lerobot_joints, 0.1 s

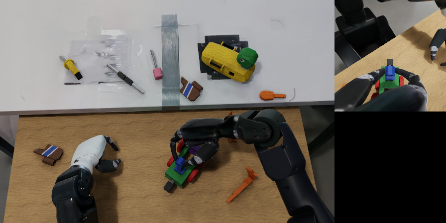R joints -42 -19 23 19 -12 -18 65, 386 -38 61, -60 38 -70, 55 83 -2, 18, tips 0 104 169, 1 142 185, -13 98 116, -31 103 119, -51 105 116. L joints -14 -8 14 -12 81 11 -55, 425 130 -38, 21 -67 -71, 95 31 -1, 24, tips 37 93 173, 37 136 184, 37 94 119, 53 96 115, 70 102 111. Camera 126 -17 905, 42 2 -91, 4 -100 0
{"right_j1.pos": -41.8, "right_j2.pos": -18.8, "right_j3.pos": 22.8, "right_j4.pos": 19.1, "right_j5.pos": -12.3, "right_j6.pos": -18.0, "right_j7.pos": 64.9, "right_grip.pos": 21, "right_thumb_x.pos": 0.3, "right_thumb_y.pos": 104.3, "right_thumb_z.pos": 168.7, "right_index_x.pos": 1.2, "right_index_y.pos": 142.1, "right_index_z.pos": 185.2, "right_middle_x.pos": -13.1, "right_middle_y.pos": 97.9, "right_middle_z.pos": 116.4, "right_ring_x.pos": -30.8, "right_ring_y.pos": 102.8, "right_ring_z.pos": 119.0, "right_little_x.pos": -51.4, "right_little_y.pos": 104.5, "right_little_z.pos": 115.5, "left_j1.pos": -14.4, "left_j2.pos": -7.5, "left_j3.pos": 14.5, "left_j4.pos": -12.2, "left_j5.pos": 81.1, "left_j6.pos": 11.1, "left_j7.pos": -54.6, "left_grip.pos": 29, "left_thumb_x.pos": 36.5, "left_thumb_y.pos": 92.6, "left_thumb_z.pos": 173.4, "left_index_x.pos": 37.4, "left_index_y.pos": 136.0, "left_index_z.pos": 183.7, "left_middle_x.pos": 37.2, "left_middle_y.pos": 94.0, "left_middle_z.pos": 118.8, "left_ring_x.pos": 53.3, "left_ring_y.pos": 96.2, "left_ring_z.pos": 114.9, "left_little_x.pos": 70.4, "left_little_y.pos": 102.2, "left_little_z.pos": 111.5}

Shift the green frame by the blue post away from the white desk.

{"right_j1.pos": -42.3, "right_j2.pos": -19.5, "right_j3.pos": 22.8, "right_j4.pos": 20.7, "right_j5.pos": -10.6, "right_j6.pos": -21.1, "right_j7.pos": 65.2, "right_grip.pos": 0, "right_thumb_x.pos": 0.3, "right_thumb_y.pos": 104.3, "right_thumb_z.pos": 168.8, "right_index_x.pos": 1.2, "right_index_y.pos": 142.1, "right_index_z.pos": 185.2, "right_middle_x.pos": -13.1, "right_middle_y.pos": 97.9, "right_middle_z.pos": 116.4, "right_ring_x.pos": -30.8, "right_ring_y.pos": 102.8, "right_ring_z.pos": 119.0, "right_little_x.pos": -51.4, "right_little_y.pos": 104.5, "right_little_z.pos": 115.5, "left_j1.pos": -14.4, "left_j2.pos": -7.5, "left_j3.pos": 14.5, "left_j4.pos": -12.2, "left_j5.pos": 81.1, "left_j6.pos": 11.1, "left_j7.pos": -54.6, "left_grip.pos": 35, "left_thumb_x.pos": 36.6, "left_thumb_y.pos": 93.2, "left_thumb_z.pos": 173.2, "left_index_x.pos": 37.4, "left_index_y.pos": 136.0, "left_index_z.pos": 183.7, "left_middle_x.pos": 37.2, "left_middle_y.pos": 94.0, "left_middle_z.pos": 118.8, "left_ring_x.pos": 53.3, "left_ring_y.pos": 96.3, "left_ring_z.pos": 114.8, "left_little_x.pos": 70.4, "left_little_y.pos": 102.2, "left_little_z.pos": 111.4}
